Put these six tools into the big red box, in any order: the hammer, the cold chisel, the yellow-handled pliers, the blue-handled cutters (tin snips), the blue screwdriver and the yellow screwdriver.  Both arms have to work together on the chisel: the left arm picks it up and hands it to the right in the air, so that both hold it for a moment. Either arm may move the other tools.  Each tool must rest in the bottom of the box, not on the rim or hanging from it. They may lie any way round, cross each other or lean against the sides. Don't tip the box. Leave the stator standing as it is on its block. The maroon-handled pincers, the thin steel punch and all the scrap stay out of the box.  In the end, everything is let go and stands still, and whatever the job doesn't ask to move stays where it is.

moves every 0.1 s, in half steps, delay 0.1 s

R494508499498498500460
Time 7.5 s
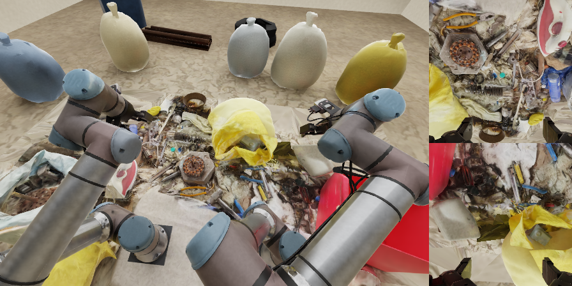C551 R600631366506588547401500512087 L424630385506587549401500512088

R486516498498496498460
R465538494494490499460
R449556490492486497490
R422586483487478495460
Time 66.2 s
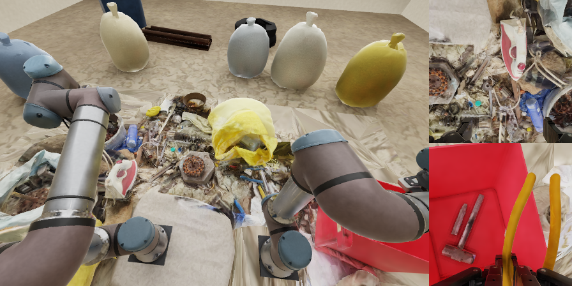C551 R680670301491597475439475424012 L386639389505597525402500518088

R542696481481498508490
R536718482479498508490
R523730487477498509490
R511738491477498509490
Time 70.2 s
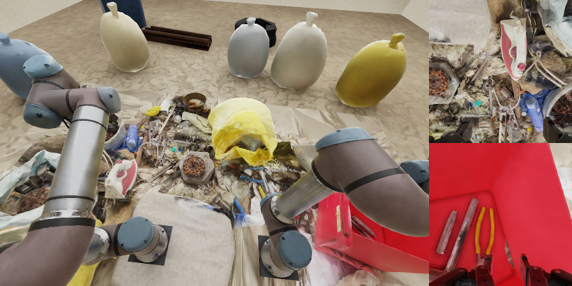C551 R686690299486592464438464431037 L386639389505597525402500518088

R394314556511512491500
R357360574511512491500
R331400589511512491500
R314440599511512491500
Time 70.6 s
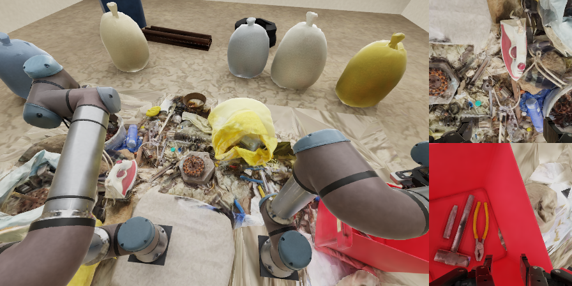C551 R675667305488594469433469432037 L386639389505597525402500518088

R302470604511512491500
R299490607511512491500
R297504607509510493500
R295514609509510493500
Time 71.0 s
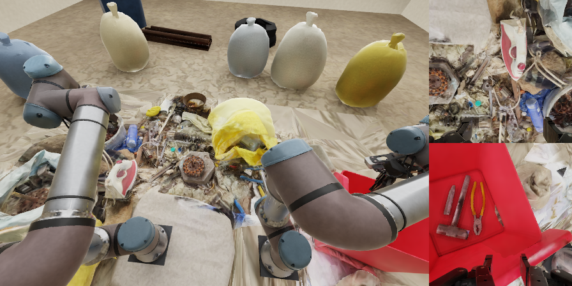C551 R652662318490596474429475435037 L386639389505597525402500518088

R295522609509510493500
R294532605509510493500
R296542603511512493500
R297560589511512491500
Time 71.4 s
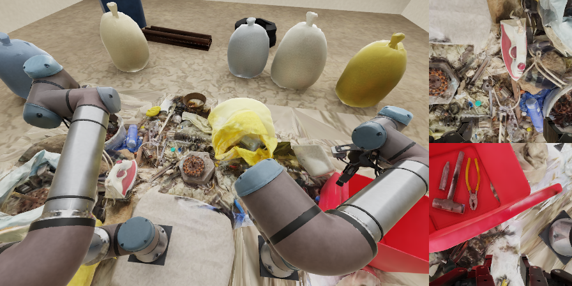C551 R628664332492597478425479437037 L386639389505597525402500518088

R299578579511512491500
R304598562511512491500
R306614548511512491500
R312630531511510493500
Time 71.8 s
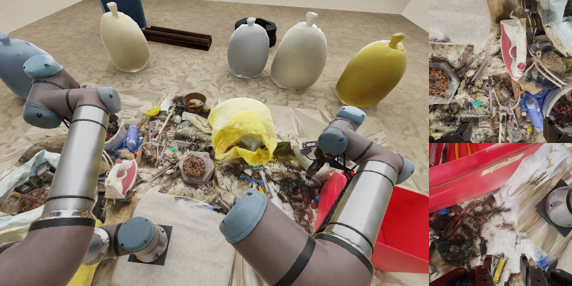C551 R604673342495598483422485440037 L386639389505597525402500518088

R317642520509510493500
R324652507509510493500
R329660499509510493500
R336666490509510493500
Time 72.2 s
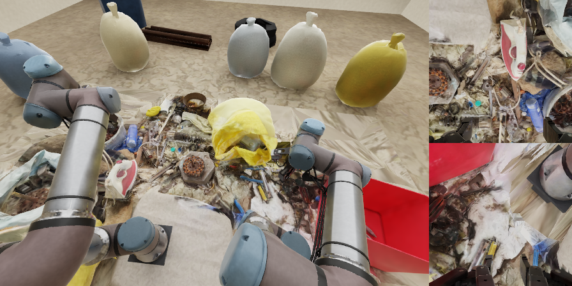C551 R582689345497599487419490443037 L386639389505597525402500518088

R339670484509508493500
R345670479507508493500
R348668477507508493500
R361656477508508495500
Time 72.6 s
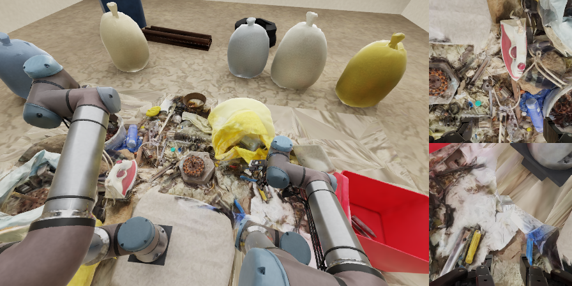C551 R562709345500600491416495445037 L386639389505597525402500518088

R373642478508508495500
R393620480508508495500
R409602482506506495500
R432578485506504497500
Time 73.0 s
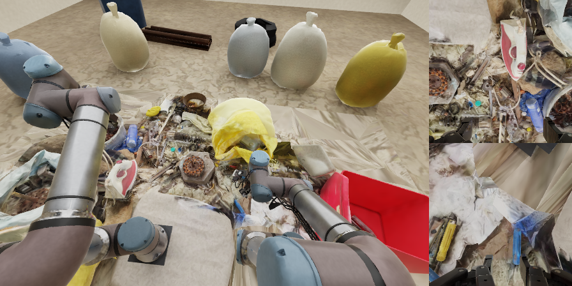C551 R547727343502600494415498448037 L386639389505597525402500518088

R450558487
R469538491
R481522494
R489512495
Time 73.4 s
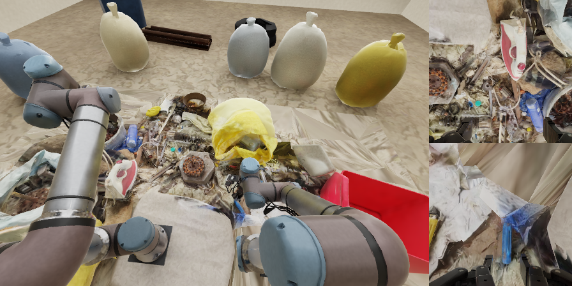C551 R540734341502600495414500449037 L386639389505597525402500518088

R496506496
R498504498
hold
hold
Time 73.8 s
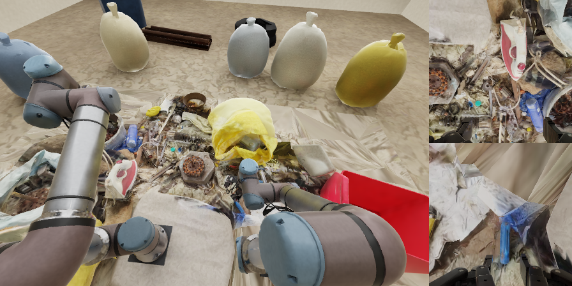C551 R539735341502600496414500449037 L386639389505597525402500518088

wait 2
R500510498
R500520496
R502546496500502500500
R501570494
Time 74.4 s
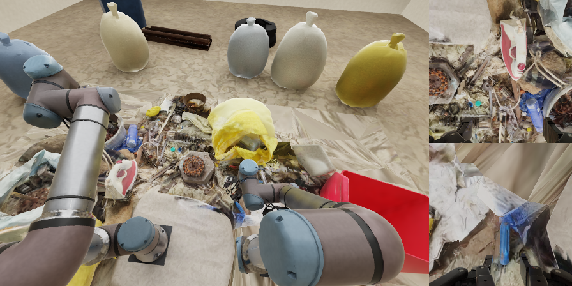C551 R539737341502600496414500449037 L386639389505597525402500518088

R501590494
R503604492
R503596494
R503588494
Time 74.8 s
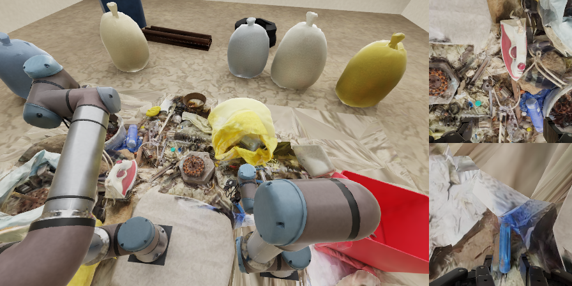C551 R539747340502600496414500450037 L386639389505597525402500518088

R503572494
R502560496
R502548496
R502538498
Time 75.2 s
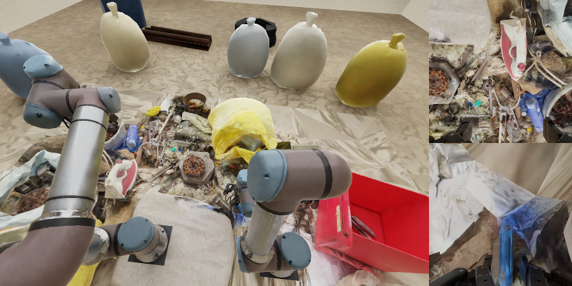C551 R539756340502600496413500450037 L386639389505597525402500518088

R502528498
R502522500
R500514500
R500510500
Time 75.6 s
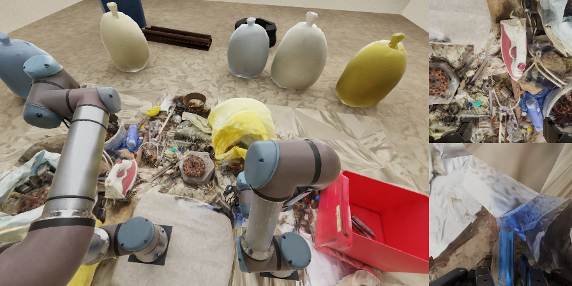C551 R540760339502600496413500450037 L386639389505597525402500518088

R500504500500502500463
R500502500500502500463
R500500500500502500463
hold
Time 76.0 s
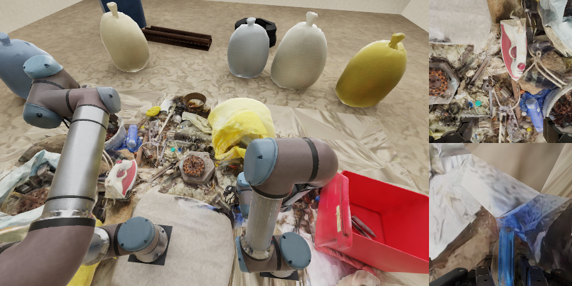C551 R540761339502600496413500450029 L386639389505597525402500518088

R500500500500500500471
R500500500500500500480
R500500500500500500480
R500500500500500500480
R500490500
R500478500
R499454506
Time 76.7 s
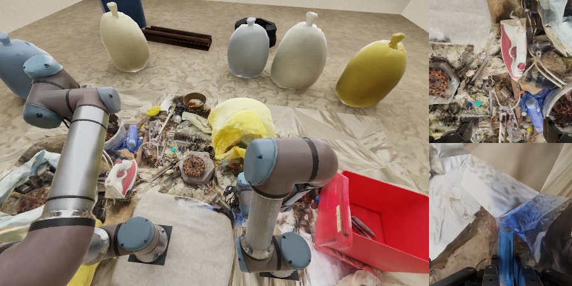C551 R540760339502600495413500451021 L386639389505597525402500518088

R497432510
R494392519
R493360527
R504324532
